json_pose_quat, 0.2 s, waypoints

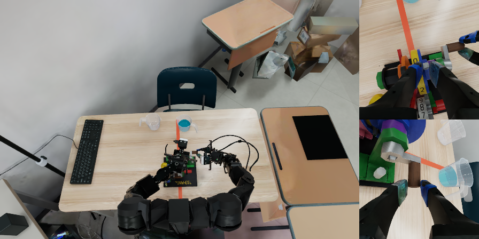R 357 -106 92, 42 78 -47, 77 -3 64, 17. L 335 -23 150, 59 -15 -79, -25 -97 -1, 9. Camera -87 -10 1242, 50 0 -87, -3 -100 -2
{"right": {"position": [0.357, -0.106, 0.092], "rotation": [0.066, -0.503, -0.694, -0.512], "gripper": 0.017}, "left": {"position": [0.335, -0.023, 0.150], "rotation": [0.037, 0.939, -0.119, 0.319], "gripper": 0.009}}

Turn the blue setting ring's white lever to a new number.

{"right": {"position": [0.356, -0.105, 0.090], "rotation": [0.068, -0.505, -0.691, -0.513], "gripper": 0.003}, "left": {"position": [0.317, -0.023, 0.147], "rotation": [0.044, 0.934, -0.116, 0.335], "gripper": 0.003}}
